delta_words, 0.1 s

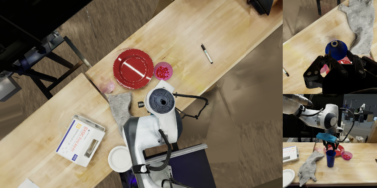R 57 722 11, 1 100 0, -99 1 -16, 58. Camera 897, 0 100 8, 100 0 0

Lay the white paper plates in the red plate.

R left 45 up 1 near 62 ccw 1 tipright 3 close 6
